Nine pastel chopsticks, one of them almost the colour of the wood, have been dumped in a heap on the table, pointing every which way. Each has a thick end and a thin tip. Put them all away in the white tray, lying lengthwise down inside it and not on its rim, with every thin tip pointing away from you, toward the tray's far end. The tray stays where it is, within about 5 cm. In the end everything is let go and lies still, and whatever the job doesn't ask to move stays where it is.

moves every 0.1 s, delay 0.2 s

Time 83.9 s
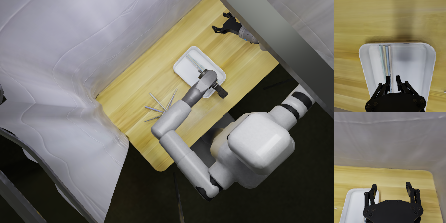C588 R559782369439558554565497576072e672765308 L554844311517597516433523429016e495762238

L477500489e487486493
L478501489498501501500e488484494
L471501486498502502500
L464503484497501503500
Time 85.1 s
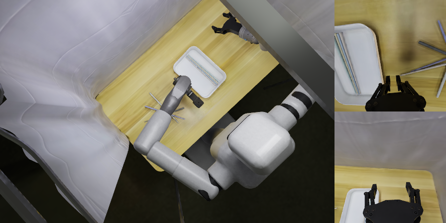C588 R559782369439558554565497576072e672765308 L522846294513599504430512430016e480750225

L476502489e495488494
L475502489498500502500e495487494
L470501486497501502500
L465502483497500502500
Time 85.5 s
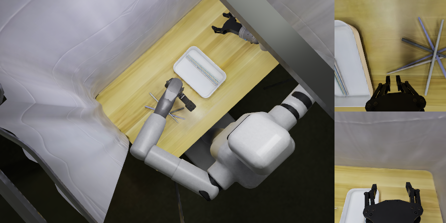C588 R559782369439558554565497576072e672765308 L514847290512599501429509430016e478748221

L476501490
L476502490498500501500
L473502488497501501500
L469503487497500502500
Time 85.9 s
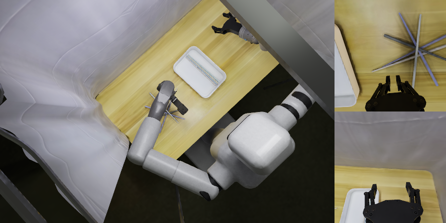C588 R559782369439558554565497576072e672765308 L502848283510599497428505431016e475745217

L475502489
L486501494e499492498
L490504496499500501500e500494502
L490506496
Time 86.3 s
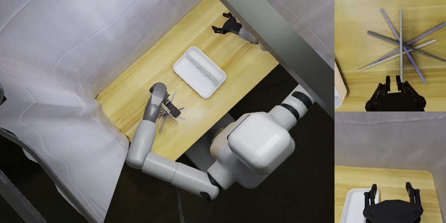C588 R559782369439558554565497576072e672765308 L494849280509599494428502431016e474744215

L490508496
L492507496
L493506496498500500500
L494506496
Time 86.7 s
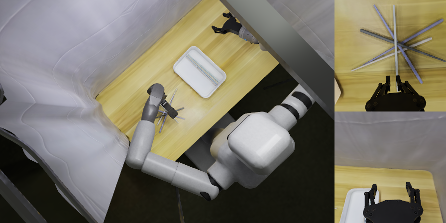C588 R559782369439558554565497576072e672765308 L491852279508600494428501431016e474744215

L494506497
L494505497
L495504498
L497502498
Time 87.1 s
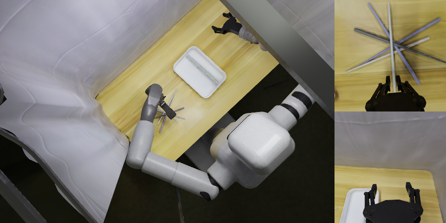C588 R559782369439558554565497576072e672765308 L489854277508599492428500431016e474745215

hold
hold
hold
hold
